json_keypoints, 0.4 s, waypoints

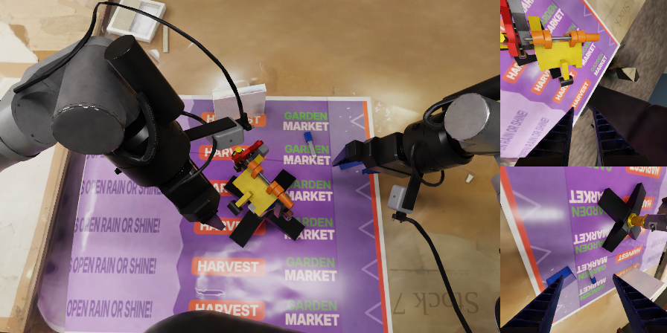R 467 -142 95, -9 48 -87, -15 86 49, 77. L 280 77 245, -16 -47 -87, -60 -66 46, 31. Camera 153 -4 862, 34 7 -94, 21 -98 0
{"right": {"points": [477.5, -200.3, 199.2, 474.3, -184.0, 70.7, 459.5, -100.6, 118.5]}, "left": {"points": [299.2, 133.4, 349.0, 265.2, 60.6, 256.4, 295.5, 93.9, 232.9]}}

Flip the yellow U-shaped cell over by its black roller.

{"right": {"points": [483.6, -180.5, 191.3, 515.2, -200.7, 67.3, 474.5, -113.4, 81.0]}, "left": {"points": [275.3, 102.2, 360.3, 278.3, 50.2, 249.1, 309.7, 91.2, 242.9]}}
